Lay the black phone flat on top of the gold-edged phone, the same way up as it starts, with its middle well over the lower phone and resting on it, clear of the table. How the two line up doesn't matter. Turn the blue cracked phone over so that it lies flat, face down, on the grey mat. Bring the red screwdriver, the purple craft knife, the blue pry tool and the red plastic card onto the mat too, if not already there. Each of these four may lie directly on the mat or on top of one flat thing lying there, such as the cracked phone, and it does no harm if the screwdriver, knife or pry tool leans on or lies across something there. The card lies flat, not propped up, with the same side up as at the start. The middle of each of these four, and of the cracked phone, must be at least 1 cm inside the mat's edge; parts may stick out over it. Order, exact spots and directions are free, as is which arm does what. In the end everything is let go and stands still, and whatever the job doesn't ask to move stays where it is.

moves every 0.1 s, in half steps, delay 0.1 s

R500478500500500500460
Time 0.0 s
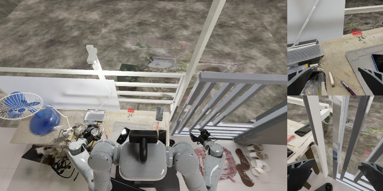C559 R605797344474558577594498533079e580735231 L402800348534556575592498461079e435750244

R500456500500500500460
R463440514494516499471
R427438526488530500490
R399430533487532502500
R401430536487534502500
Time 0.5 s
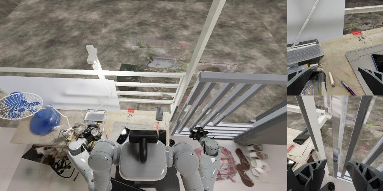C559 R597786347486564576598500518037e574735228 L402800348534556575592498461079e435750244

R434450527496518501500
R471474515
hold
hold
R500504502e498502502
R496512511502504500500e497506506
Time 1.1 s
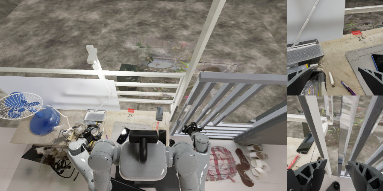C559 R587779351494567574600501507037e567739229 L402800348534556575592498461079e435750244

R492524523503508505500e496514513
R482538531503510509500e493520519
R475550540504512511500e491526527
R462558546504512511500e489530531
R451568548502514513500e488532536
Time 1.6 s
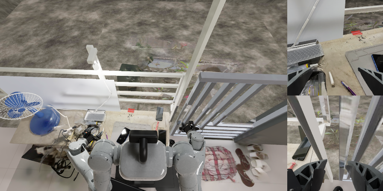C559 R583788359499564577600506497037e565744234 L402800348534556575592498461079e435750244

R436574552500514512500e489534543
R424578552496514511500e488536547
R411578548494514511500e485534550
R401576542493512507500e483532552
R395574533491510505500e485530552
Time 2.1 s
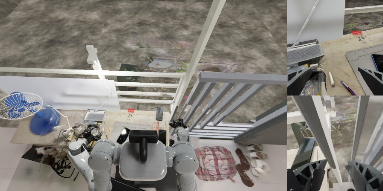C559 R566808370505567574597513481037e562752245 L402800348534556575592498461079e435750244

R392568524489506502500e485526552
R396562515488504500500e485524552
R401554507489504496500e485520550
R411546501489502492500e488518549
R419538496489500492500e488514545
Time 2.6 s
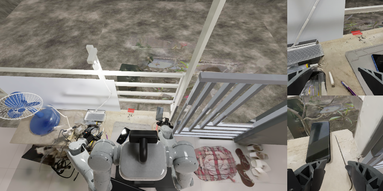C559 R545822373511573567596509474037e559757256 L402800348534556575592498461079e435750244

R434530493491500492500e489512539
R451520492493500491500e493508531
R465516492495500493500e494506523
R478508496e496504513
R490504498e499502506
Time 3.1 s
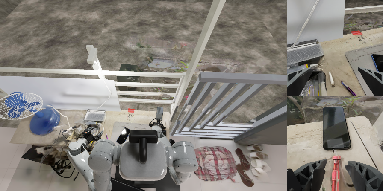C559 R532828371517576562596501473037e557759263 L402800348534556575592498461079e435750244

hold
hold
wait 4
R500504490498502498500
R497508479
R493516481
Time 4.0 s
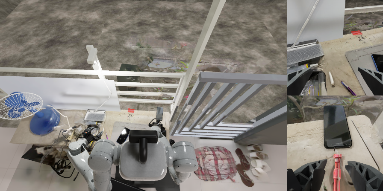C559 R532828370518576562596500472037e557759264 L402800348534556575592498461079e435750244

R496520489
R498520498
R498518500
R498510502502500500463
R496504501500500500463
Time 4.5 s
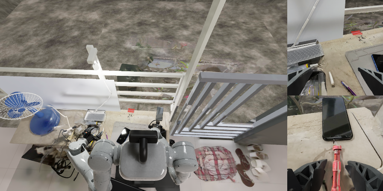C559 R532833368519576562596500472030e556759263 L402800348534556575592498461079e435750244

R496500501500500502478
R498500500500500502487
R498500500500500500487
R498500500500500500487
R498468500
R498434500
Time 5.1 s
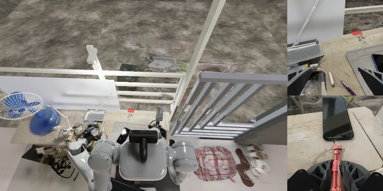C559 R531832368519577562596499472014e556759263 L402800348534556575592498461079e435750244

R500448502
R502482500
hold
hold
hold
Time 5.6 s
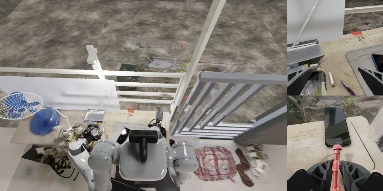C559 R531825368519576562596500471014e557759262 L402800348534556575592498461079e435750244

R474500508502488502490e505502509
R411502521504462503490e515504531
R350508525504432503490e524506559
R330518507502418500490e532504572
R365528485501426494490e531500570
R418526480499450494490e522498548
